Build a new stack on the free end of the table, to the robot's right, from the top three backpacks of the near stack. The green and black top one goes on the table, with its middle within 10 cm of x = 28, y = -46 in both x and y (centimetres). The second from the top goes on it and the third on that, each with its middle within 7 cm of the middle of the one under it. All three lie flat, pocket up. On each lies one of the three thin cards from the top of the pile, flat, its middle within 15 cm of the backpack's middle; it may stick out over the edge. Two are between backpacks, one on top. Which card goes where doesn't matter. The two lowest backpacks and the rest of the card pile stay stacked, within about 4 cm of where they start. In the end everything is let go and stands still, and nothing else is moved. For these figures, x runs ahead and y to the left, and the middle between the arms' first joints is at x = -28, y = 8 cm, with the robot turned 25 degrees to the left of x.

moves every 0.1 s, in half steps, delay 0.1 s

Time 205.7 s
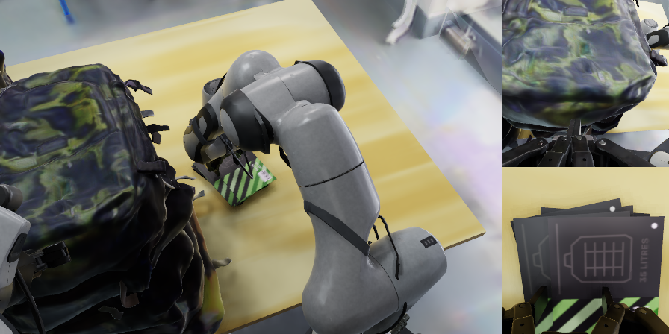C554 R482803471498600501583501556058e519654397 L429660328503583556594479527000e487630189

R568480523471500543500
R566484527470500545492
R555486529469500547492
R538492532469500547493
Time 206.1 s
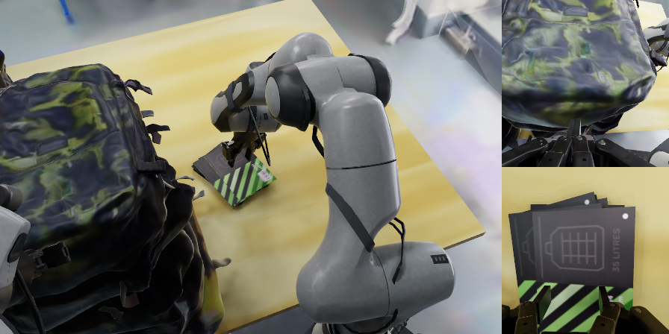C554 R494798474476596488580527553050e538653402 L429660328503583556594479527000e487630189

R531500537470500550500
R529508540470500550493
R530514541470500550492
R534516544470500550493
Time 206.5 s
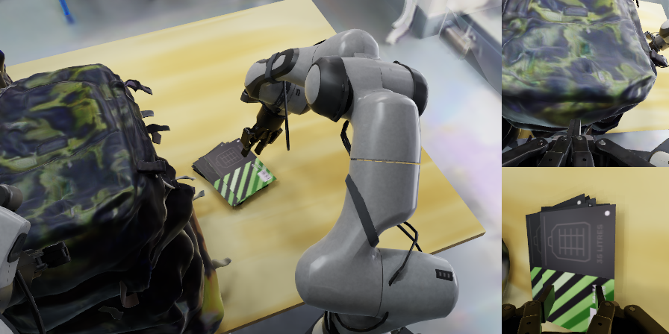C554 R501794478454585475570553548042e554660406 L429660328503583556594479527000e487630189

R535516545471500548500
R524520537478502533500
R517538533487502520500
R506550523492500509500
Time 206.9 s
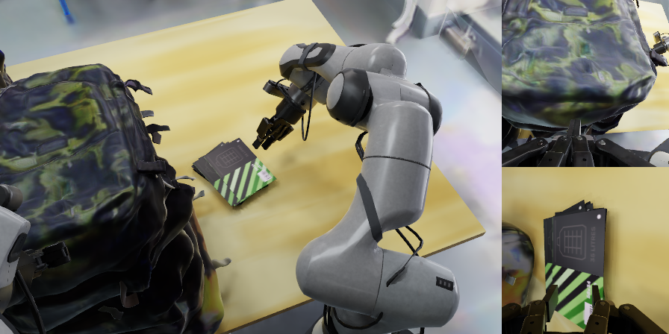C554 R508793483437571467558570541042e563674409 L429660328503583556594479527000e487630189

R498548513493498503500
R494548506493498500500
R497548501492498497500
R498548496493498496500
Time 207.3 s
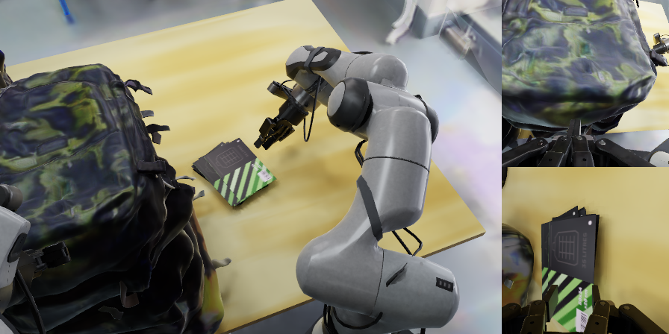C554 R507796485435569467556572541042e563679410 L429660328503583556594479527000e487630189

R501548496493498496500
R502548494493498496500
R502548494494498494500
R503548492494498494500
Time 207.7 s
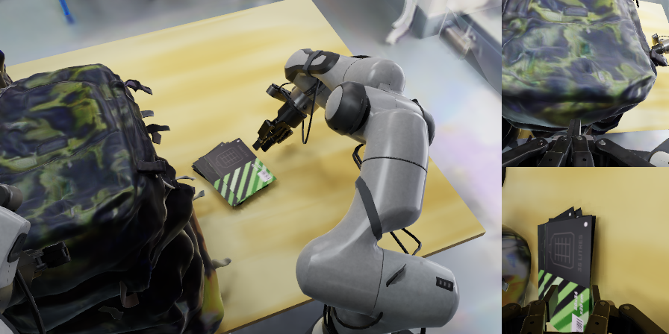C554 R506799485435568467556573541042e563682411 L429660328503583556594479527000e487630189

R504542493494498494500
R506538494494498494500
R506534494494498494500
R506530494494498494500
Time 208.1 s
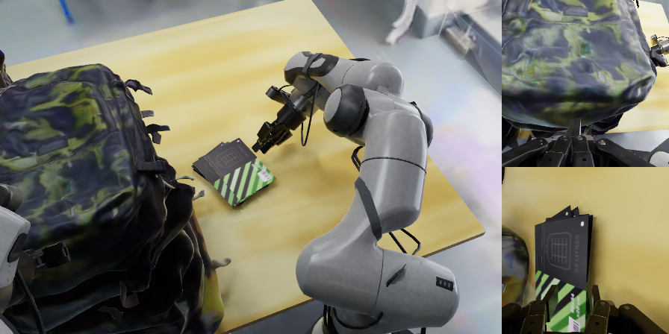C554 R506801485435568467555573540042e562684411 L429660328503583556594479527000e487630189

R507530493494498494500
R507528493494498494500
R507528493496498492500
R508522496496498492500
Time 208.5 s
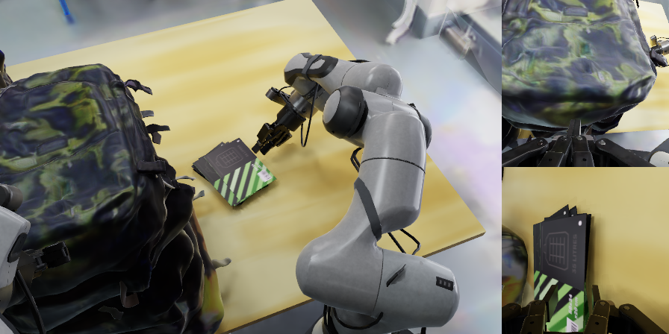C554 R505803484435568466555573540042e562686411 L429660328503583556594479527000e487630189

R508512498497498493500
R506502502
R506496502
R504496501
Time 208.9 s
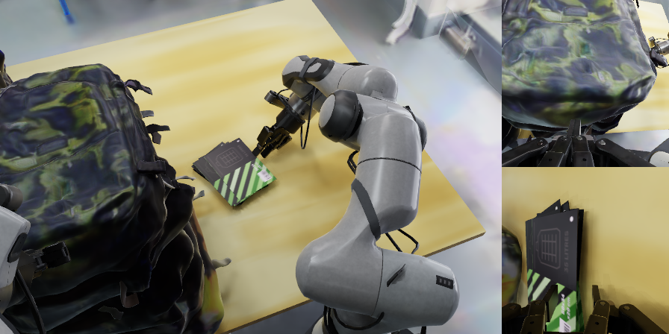C554 R506805484437569465557572540042e561688411 L429660328503583556594479527000e487630189

R504498498
R502498497
R501498496
R501498496
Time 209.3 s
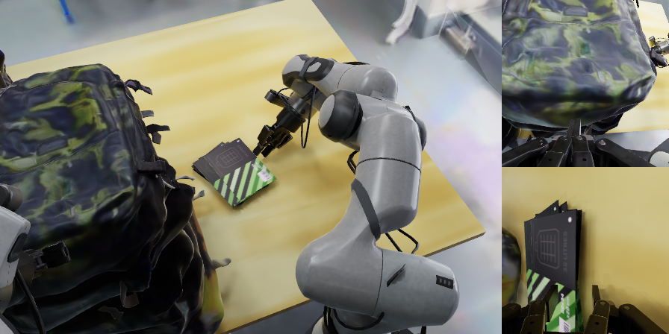C554 R506805484437569464557572540042e560688411 L429660328503583556594479527000e487630189

R501498496
R499498497
R501498496
R501498496
R499498497
R499498497
R499498497
R499498497
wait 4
R489506498
R482514495500502500500
R463516483
R449516476
R450512481
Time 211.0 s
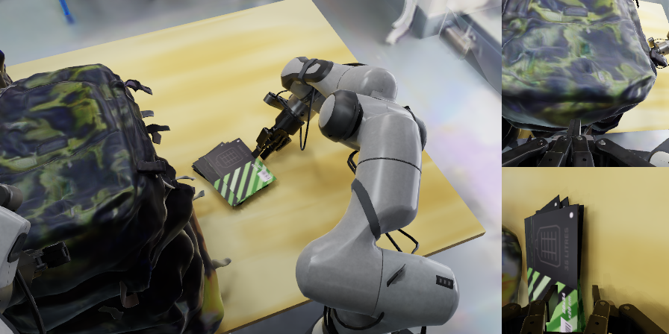C554 R504806481437568463557573539042e560687411 L429660328503583556594479527000e487630189

R458508487
R475502498
R487498506503506499500
R493484510502506501500
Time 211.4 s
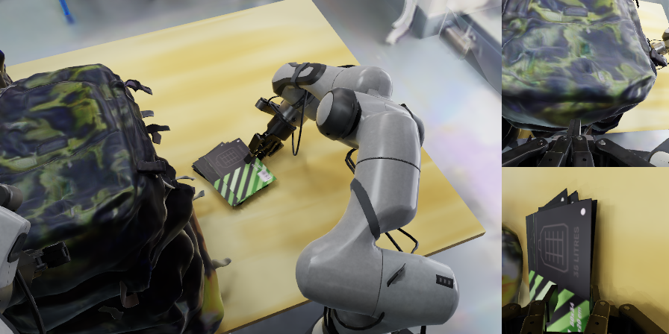C554 R499807478438569463556573539042e559685411 L429660328503583556594479527000e487630189

R492470512501506503500
R495464511498506506486
R495462511496506509486
R493460507493506514474
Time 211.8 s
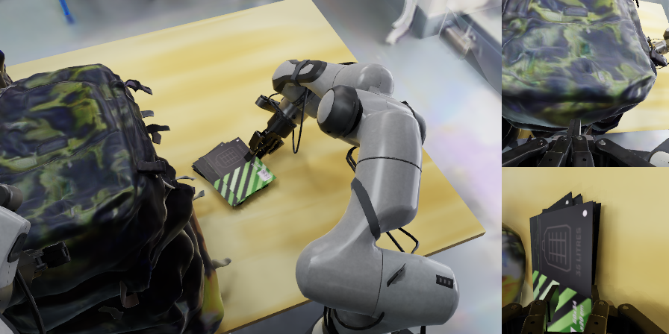C554 R500804479437569463556573539030e560684411 L429660328503583556594479527000e487630189

R491460503491506518484
R483458503490506519472
R478454505490506519481
R469448504492506519489
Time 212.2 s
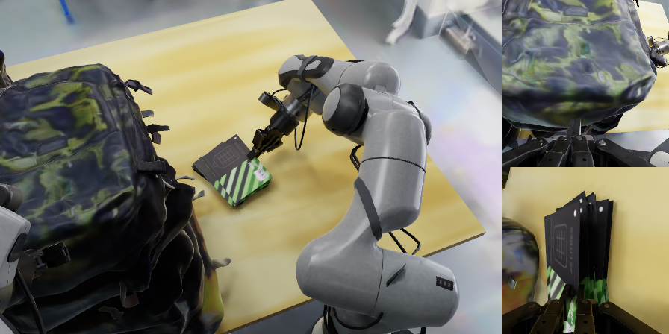C554 R500798477433562460552578535007e562683411 L429660328503583556594479527000e487630189

R466444501493504517493
R472424503494504513495
R478406505497504508500
R487424506499504504500
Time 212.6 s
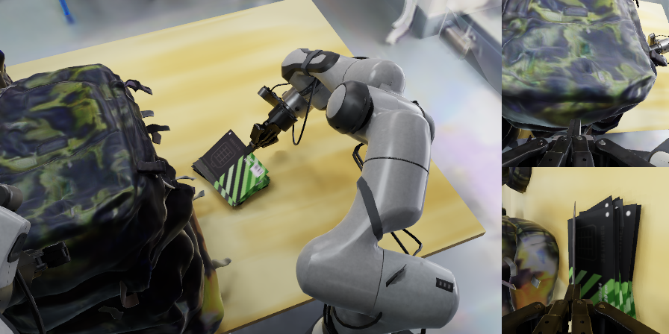C554 R496790477429557458547582532002e563680410 L429660328503583556594479527000e487630189

R494446506
R494470501498506503500
R493486500497506505500
R493494500497506505498
